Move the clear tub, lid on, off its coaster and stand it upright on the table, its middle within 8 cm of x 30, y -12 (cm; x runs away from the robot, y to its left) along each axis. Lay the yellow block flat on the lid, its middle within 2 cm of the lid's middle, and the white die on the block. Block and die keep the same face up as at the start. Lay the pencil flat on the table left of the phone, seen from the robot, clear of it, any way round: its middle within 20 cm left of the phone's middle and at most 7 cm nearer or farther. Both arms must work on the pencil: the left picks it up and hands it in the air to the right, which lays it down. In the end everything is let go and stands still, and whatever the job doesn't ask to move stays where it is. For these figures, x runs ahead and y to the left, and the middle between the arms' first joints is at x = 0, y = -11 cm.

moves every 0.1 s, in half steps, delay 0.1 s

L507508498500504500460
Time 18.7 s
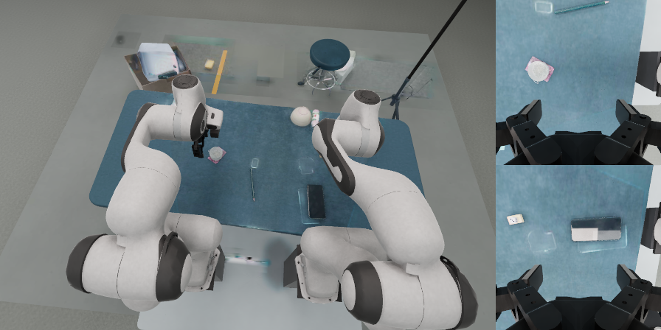C563 R577721368498600498492497400085e571634252 L458719380501600500491500400085e446633262

L512514495500510500460
L530536490500524500460
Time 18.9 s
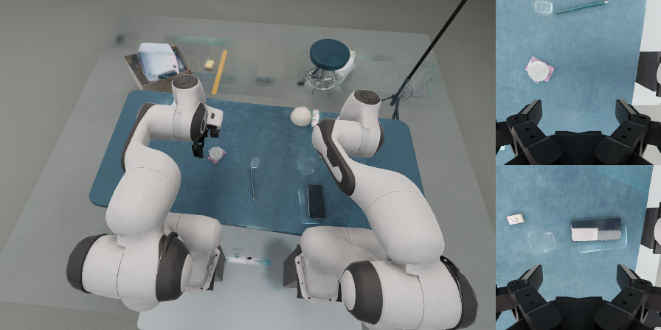C563 R577721368498600498492497400085e571634252 L458719380501600500490500400070e445633262

L544556485500536500466
L567588475500554500481
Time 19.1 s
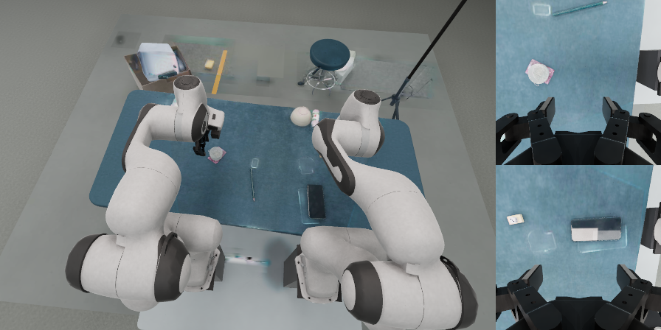C563 R577721368498600498492497400085e571634252 L460721379501600500483501401044e444633262

L583610469500566500492
L595628464498576501500
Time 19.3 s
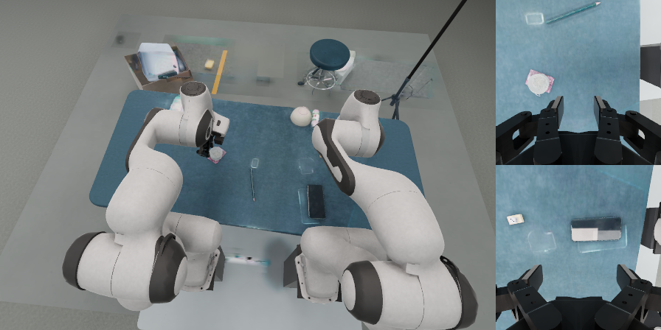C563 R577721368498600498492497400085e571634252 L465727378500600501468501405036e442633263

L602636462498580501500
L606640463496584501500
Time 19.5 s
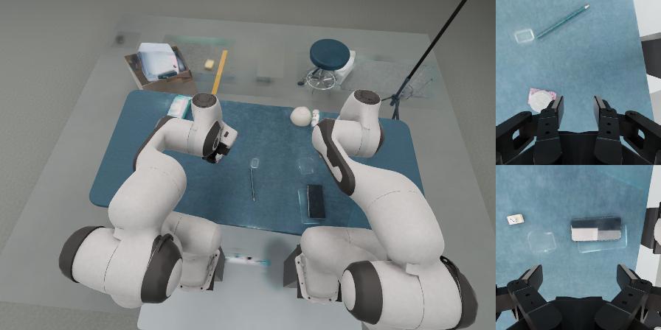C563 R577721368498600498492497400085e571634252 L473736375500600502450502413036e441632266

L608642464496584501500
L608642464494584500500
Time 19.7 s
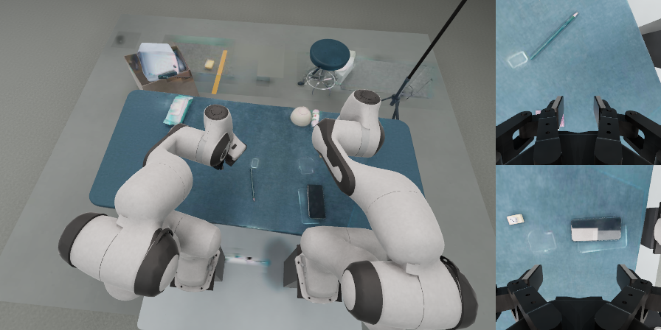C563 R577721368498600498492497400085e571634252 L480745372500600503432502426036e440630272

L608644462494584500500
L604640463494582500500
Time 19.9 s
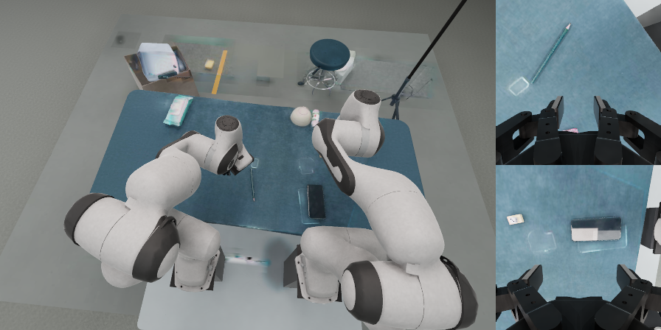C563 R577721368498600498492497400085e571634252 L488754370500600503418502443036e442628280

L601638464493580502500
L588624469493570502500
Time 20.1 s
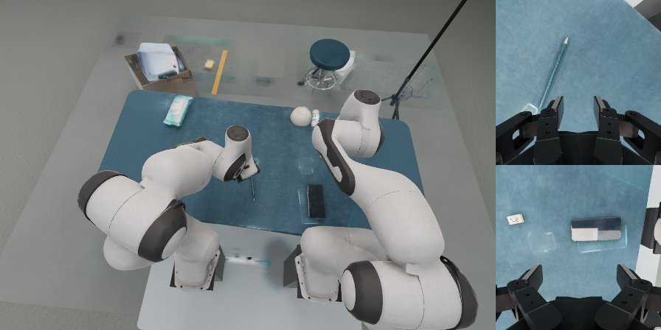C563 R577721368498600498492497400085e571634252 L495763367501600503408502461036e447626290

L576610474493560502500
L558582485493544502500
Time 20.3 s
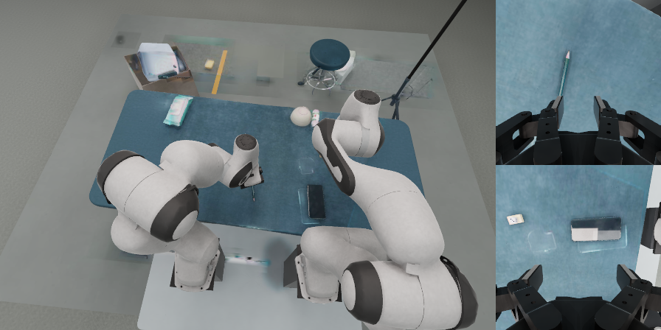C563 R577721368498600498492497400085e571634252 L501771364500600502403501477036e452626299

L543560493496532501500
L527536499498520501500
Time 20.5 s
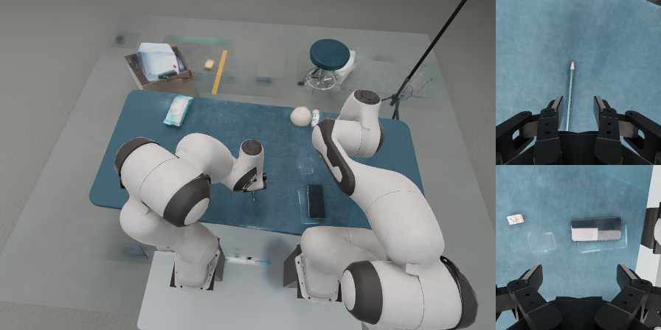C563 R577721368498600498492497400085e571634252 L505776363500600501401500485036e457627305

L516520502498512501500
L508512502499508502500
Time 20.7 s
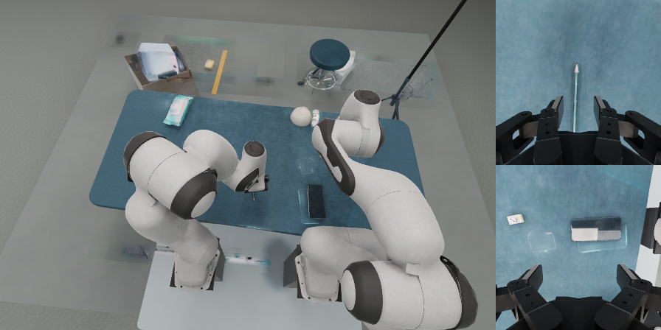C563 R577721368498600498492497400085e571634252 L506778363500600500401500488036e459627307

L506508502500506500500
L504510499500506500500
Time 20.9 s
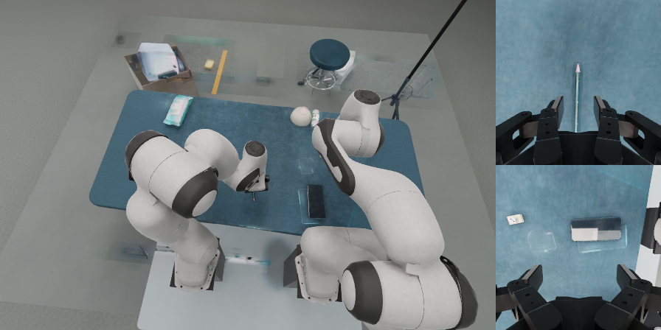C563 R577721368498600498492497400085e571634252 L506778363500600500401500488036e459627308

L502510499
L502510499
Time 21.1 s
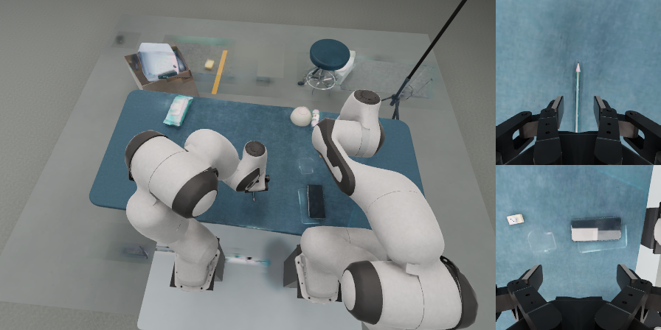C563 R577721368498600498492497400085e571634252 L506778363500600501401500489036e459627308

L502510499
L502508501
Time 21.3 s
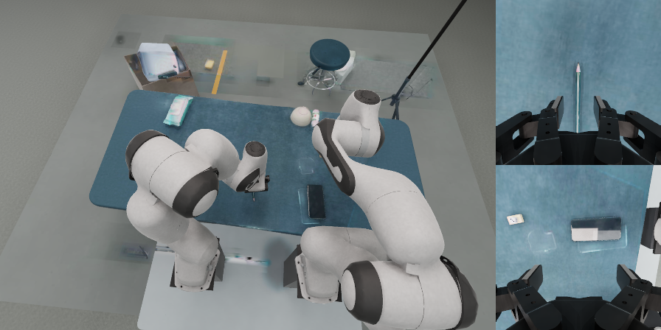C563 R577721368498600498492497400085e571634252 L506778363500600500400500490036e459627308

L502504501
hold
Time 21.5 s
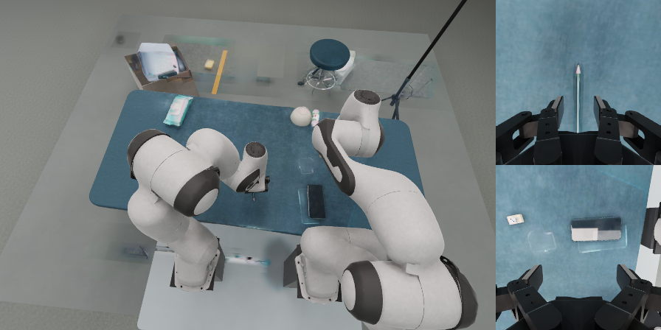C563 R577721368498600498492497400085e571634252 L506779363500600500400500491036e460628309

hold
hold
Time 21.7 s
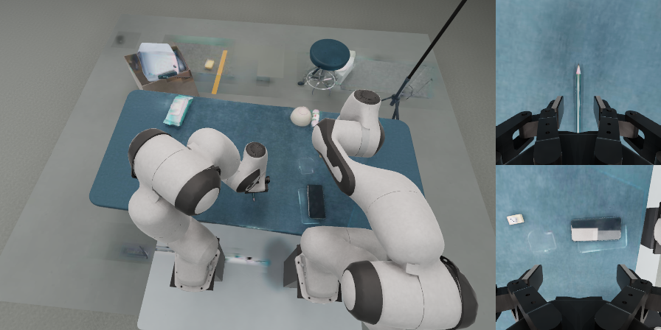C563 R577721368498600498492497400085e571634252 L507779363500600500400500491036e460628309

hold
hold
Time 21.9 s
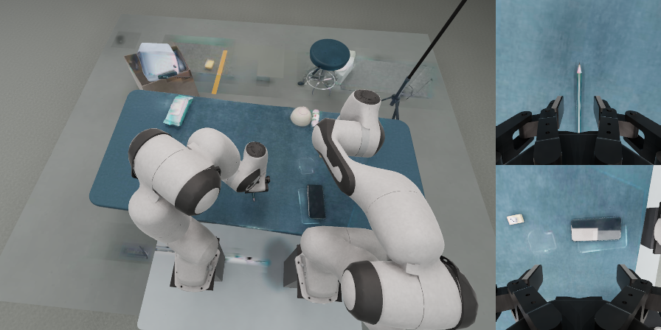C563 R577721368498600498492497400085e571634252 L507779363500600500400500491036e460628309

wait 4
L498508499
L498516499
L498536499
L498554499
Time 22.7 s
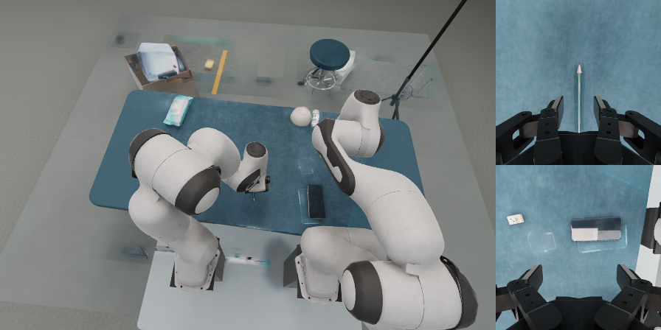C563 R577721368498600498492497400085e571634252 L507780363500600501400500492036e461628310

L498558499
L496556499
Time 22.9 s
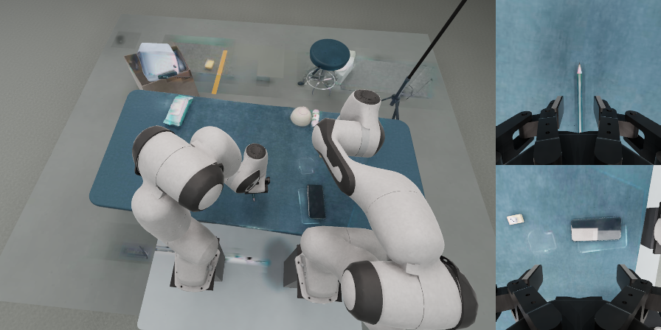C563 R577721368498600498492497400085e571634252 L507783363500600501400500493036e463629314

L498544501
L500530506
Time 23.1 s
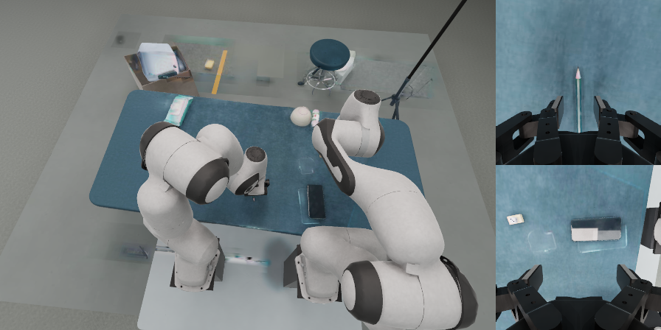C563 R577721368498600498492497400085e571634252 L507787362500600500400500493036e465630317

L500520508
L500514508
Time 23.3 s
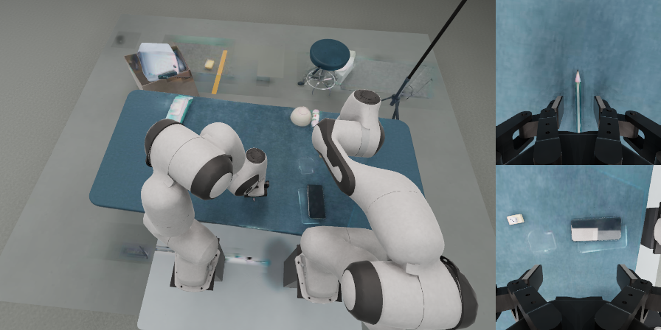C563 R577721368498600498492497400085e571634252 L507789362500600500400500493036e466631319

L500510508
L498506508
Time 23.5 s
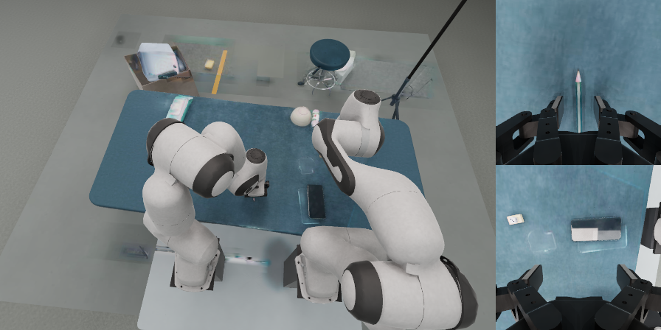C563 R577721368498600498492497400085e571634252 L507789362500600500400500493036e467631320

L498506506
L498504506
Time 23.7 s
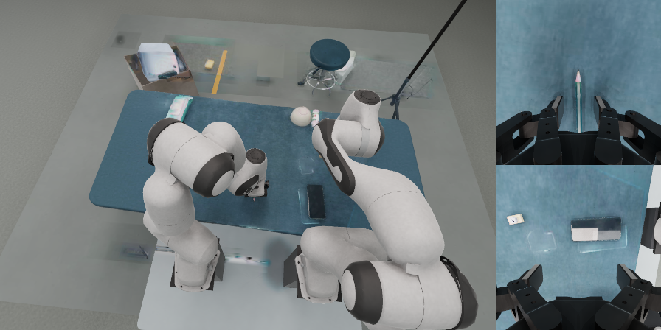C563 R577721368498600498492497400085e571634252 L507789362500600500400500493036e467631320

L498504506
L499504504
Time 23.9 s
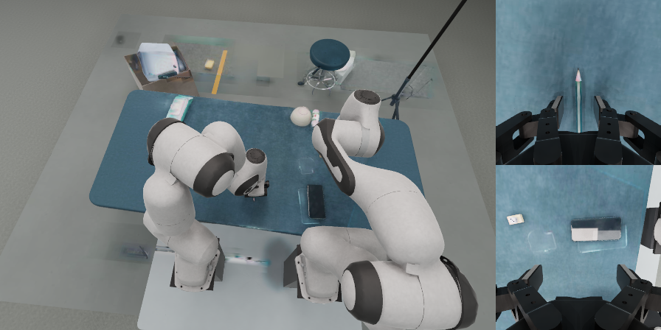C563 R577721368498600498492497400085e571634252 L507789363500600500400500492036e467632320

L501504502
hold
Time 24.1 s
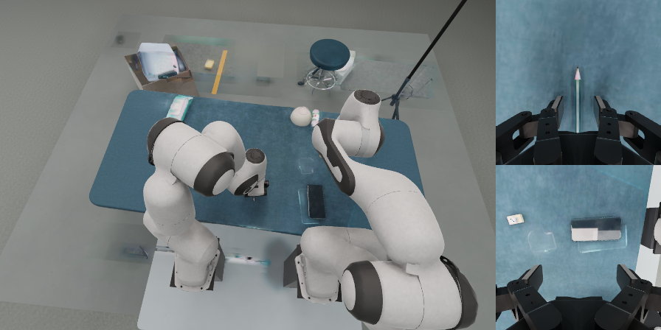C563 R577721368498600498492497400085e571634252 L506789363500600500400500491036e467632321

hold
hold
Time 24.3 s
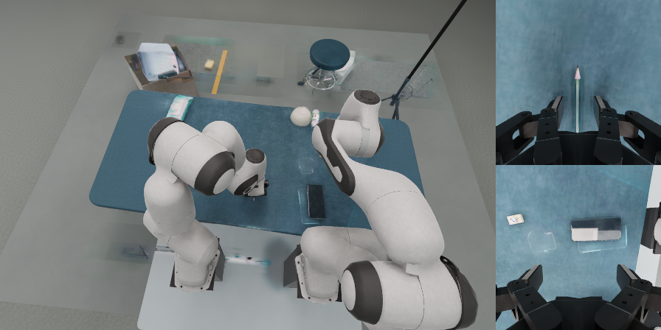C563 R577721368498600498492497400085e571634252 L506790363500600500400500490036e467632321

hold
hold
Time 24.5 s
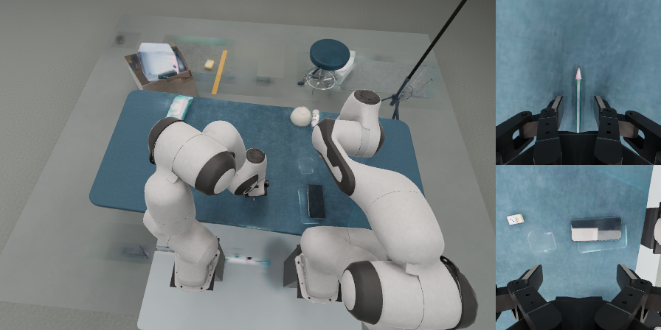C563 R577721368498600498492497400085e571634252 L507790363500600500400500490036e467632321

hold
hold
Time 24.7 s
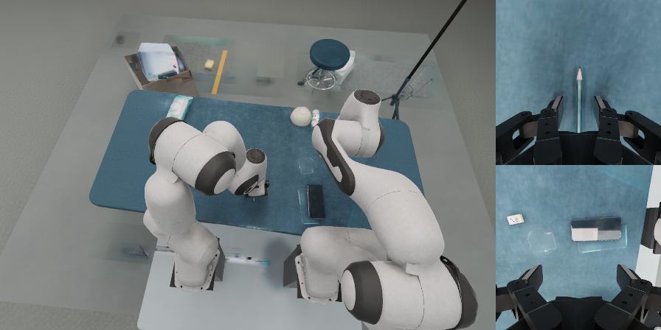C563 R577721368498600498492497400085e571634252 L507790363500600500400500491036e468632321

hold
R495502505501492502460 L498498499500502500464
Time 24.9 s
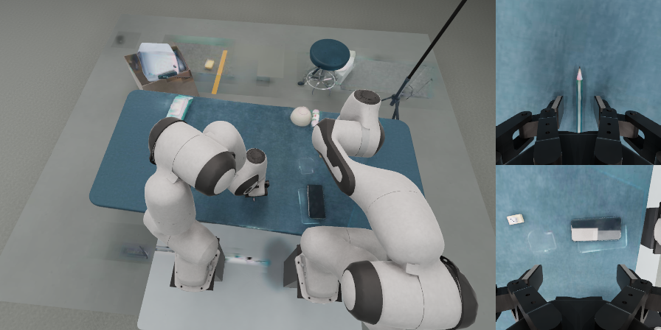C563 R577721368498600498492497400085e571634252 L507790363500600500400500491036e468632321

R489506509503486503460 L498498499500502500464
R470514525508464508460 L498498499500502500465
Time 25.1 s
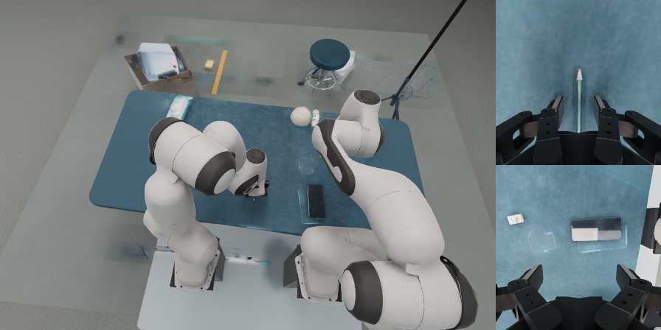C563 R577721369498600498494498400069e571634252 L507790363500600500400500491021e467632321

R452524536513444514473 L498498499500502500479
R435536548515426521487 L500500500500502500493
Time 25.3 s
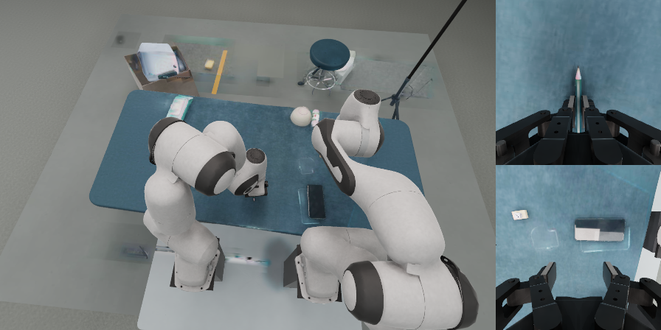C563 R575721371496600502505502400044e573634252 L507790363500600500400500490007e467632321

R423548553516416525500 L500500500500502500494
R419554558516412525500 L500488500500502500494
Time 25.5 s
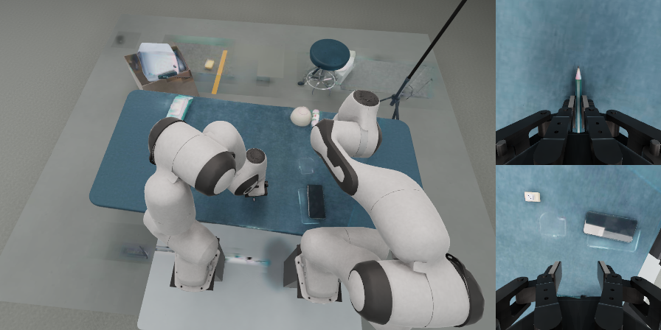C563 R570722375490599506526508404042e576633254 L507790363500600500400500491007e467632321

R419556560516410525500 L500476500
R421556561516410523500 L502440501
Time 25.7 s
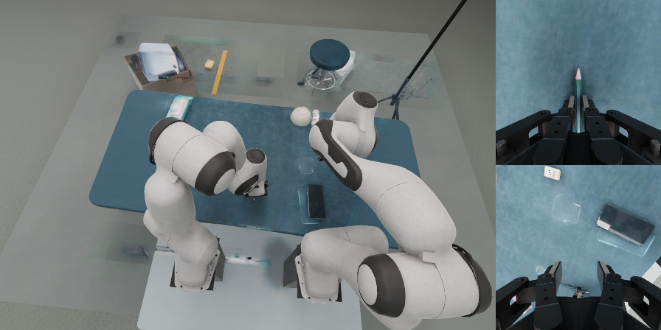C563 R564725379482598508547515413042e580631259 L507790363500600500400500491007e467632321

R422554563516410523500 L504404501499500498493
R423548566517408521500 L518364516502496486493
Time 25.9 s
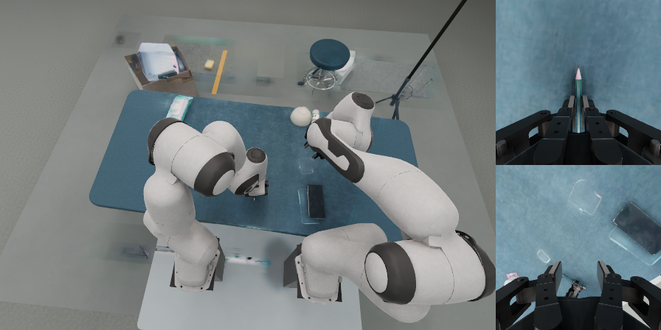C563 R558729383474596508564523427042e584630265 L508787363500600500400500491007e465630318

R424544570517408521500 L532336528506492473493
R423544574517408521500 L557346547509488453493
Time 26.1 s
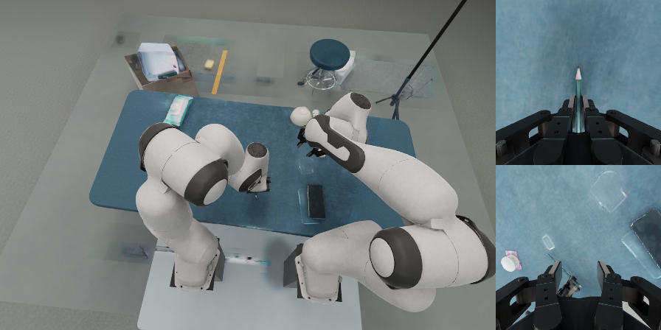C563 R553731386467594506578531446042e586628272 L510777367505600501401505490007e460628310

R425546576519410520500 L578368555510486436493
R423554576520412518500 L582414554508486434493
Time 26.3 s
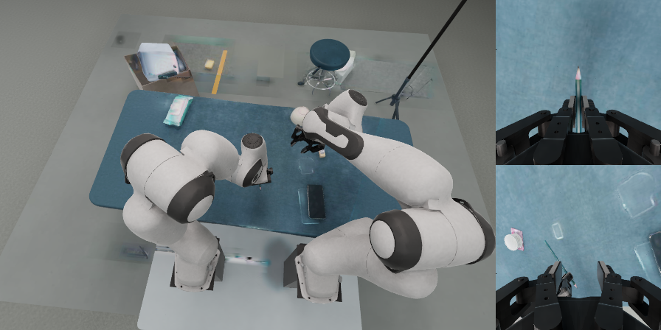C563 R547733391459591503586539468042e585627281 L516765371520598504403520486007e455626303

R421562573518412518500 L580454556507488440493
R425572560513426512500 L566482548507490454493
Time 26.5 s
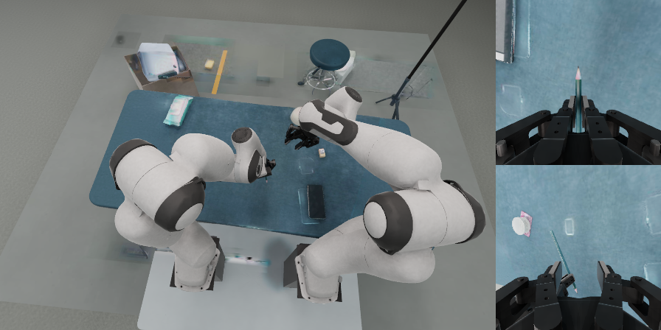C563 R541736395454589499589545490042e582627290 L521760375536593507408536484007e453626302

R430578549510440509500 L553498540505492466493
R439584533505458505500 L537506529503494482493
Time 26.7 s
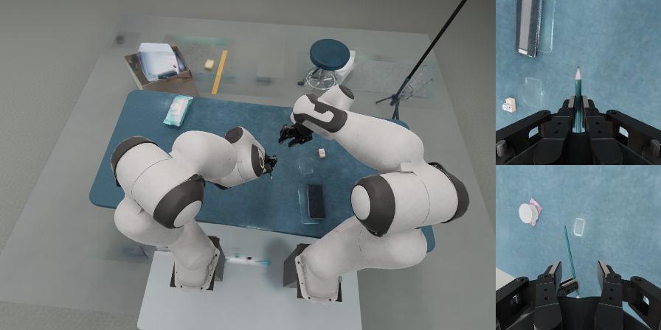C563 R536741399452588495587548507042e577627298 L525758377546588509413547483007e454626304

R443584519501470504500 L524508519500496492493
R448584508499482502500 L515506513
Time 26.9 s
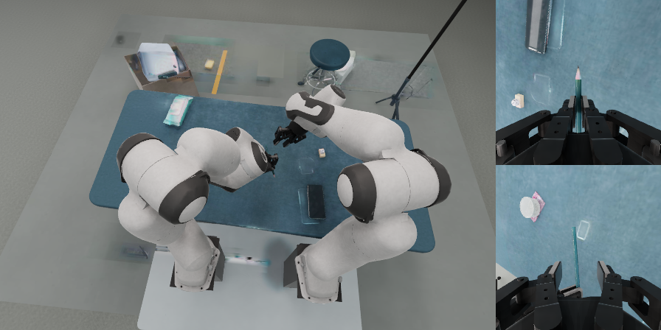C563 R532747400452587492586549515042e572628305 L527759379547588510414548482007e455627306

R449584502499490502500 L510502507
R458574503 L508500502
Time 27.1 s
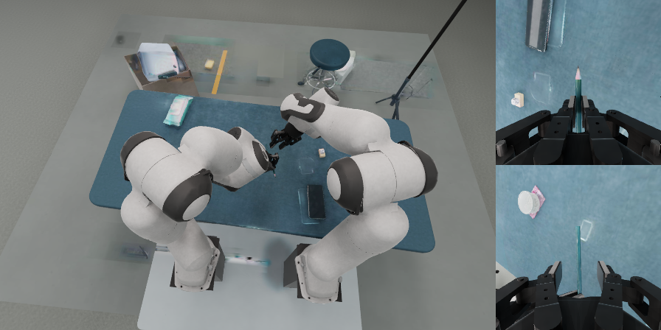C563 R529752400451587490585550517042e568629309 L527760380547588510414548482007e456627306

R466566503 L508500500
R478546504 L506500500
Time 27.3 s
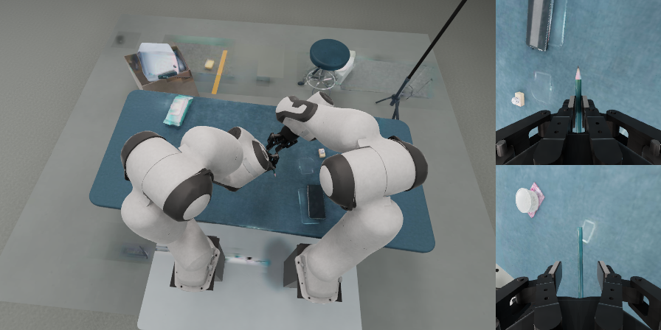C563 R526756399451587490585550517042e565630312 L527759380548587510415549482007e456627306

R486528506 L506502500
R491516510
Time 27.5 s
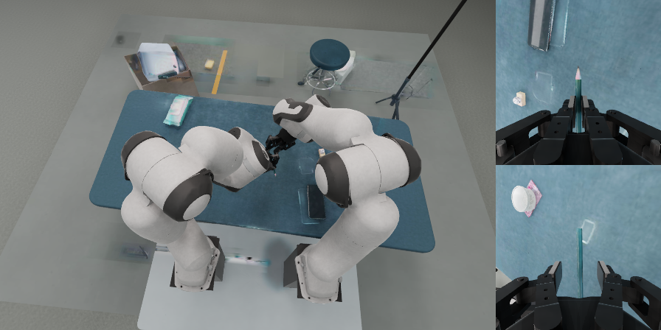C563 R525759399452587489585550517042e564630313 L528759380549587510415550481007e457627307

R493510510
R493510509
